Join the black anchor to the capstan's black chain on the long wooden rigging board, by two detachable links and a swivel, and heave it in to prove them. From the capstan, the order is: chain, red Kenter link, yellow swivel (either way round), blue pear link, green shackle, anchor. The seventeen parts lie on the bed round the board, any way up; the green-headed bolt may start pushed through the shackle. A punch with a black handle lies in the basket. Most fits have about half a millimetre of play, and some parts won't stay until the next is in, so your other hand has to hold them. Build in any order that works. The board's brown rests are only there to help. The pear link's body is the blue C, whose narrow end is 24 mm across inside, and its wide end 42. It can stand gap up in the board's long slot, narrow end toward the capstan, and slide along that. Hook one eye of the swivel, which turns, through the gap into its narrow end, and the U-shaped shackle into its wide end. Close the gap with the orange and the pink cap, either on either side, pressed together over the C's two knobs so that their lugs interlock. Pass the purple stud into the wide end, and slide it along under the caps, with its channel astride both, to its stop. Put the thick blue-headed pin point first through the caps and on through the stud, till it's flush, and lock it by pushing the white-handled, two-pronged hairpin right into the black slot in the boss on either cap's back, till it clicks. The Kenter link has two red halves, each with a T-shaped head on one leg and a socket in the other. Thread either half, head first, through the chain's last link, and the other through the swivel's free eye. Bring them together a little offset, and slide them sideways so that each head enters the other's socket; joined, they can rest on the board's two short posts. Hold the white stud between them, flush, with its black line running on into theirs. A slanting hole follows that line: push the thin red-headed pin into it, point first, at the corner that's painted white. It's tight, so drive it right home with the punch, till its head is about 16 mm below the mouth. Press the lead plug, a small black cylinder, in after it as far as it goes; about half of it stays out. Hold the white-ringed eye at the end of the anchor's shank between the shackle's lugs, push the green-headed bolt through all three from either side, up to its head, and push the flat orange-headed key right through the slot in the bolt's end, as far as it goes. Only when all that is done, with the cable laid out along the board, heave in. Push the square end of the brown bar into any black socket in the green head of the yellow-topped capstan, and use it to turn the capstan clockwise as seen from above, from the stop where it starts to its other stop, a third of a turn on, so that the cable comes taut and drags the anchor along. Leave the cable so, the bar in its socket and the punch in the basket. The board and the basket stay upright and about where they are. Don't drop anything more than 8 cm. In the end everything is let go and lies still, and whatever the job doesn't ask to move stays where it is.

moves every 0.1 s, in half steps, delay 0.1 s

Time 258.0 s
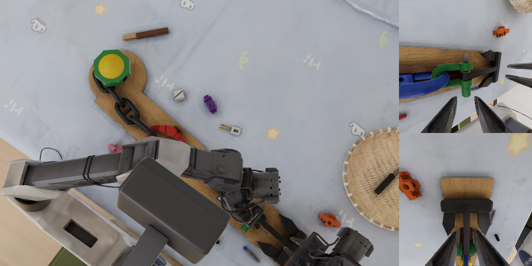C579 R554777233466590528435500424023 L527775247520588457569457442030

hold
R493500500502492496500 L485502503505496504500
R487500499501484492500 L469504508509490509500
R478500501505472486500 L445502513516486515500
R473500500507466485500 L433498520520484517500
R468500501509460481500 L415494523526482518500
